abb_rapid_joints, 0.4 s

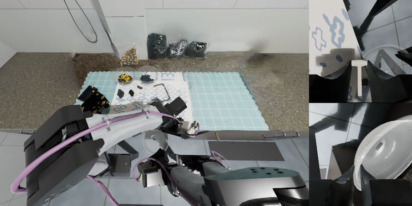R joints 97 96 18 5 24 -20, 56 -31 -68, 37 31 -88, 83 32 46, 9. L joints -55 103 61 -29 24 50, 171 -90 25, -16 -48 -86, -95 32 0, 31. Camera 67 -2 561, 45 1 -89, 1 -100 -1
T_ROB_R: MoveAbsJ [96.9,96.1,18.0,4.9,23.9,-19.8], vmax, fine, tool0;
T_ROB_R: g_MoveTo 9.0;
T_ROB_L: MoveAbsJ [-54.8,103.0,61.1,-28.9,24.1,49.9], vmax, fine, tool0;
T_ROB_L: g_MoveTo 31.1;

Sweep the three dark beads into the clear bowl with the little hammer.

T_ROB_R: g_MoveTo 0.4;
T_ROB_L: MoveAbsJ [-60.1,94.2,53.0,-25.7,18.0,34.5], vmax, fine, tool0;
T_ROB_L: g_MoveTo 26.6;
